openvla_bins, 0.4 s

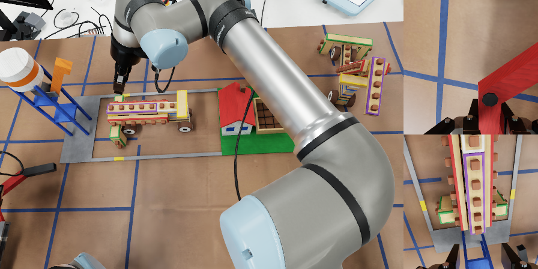R -228 -140 729, -37 48 80, -3 85 -52, 47. L -620 203 777, -6 56 83, 99 -10 14, 24. Camera 828, -5 -41 -91

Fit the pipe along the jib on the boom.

134 120 115 121 124 131 138 142 122 125 134 126 141 0
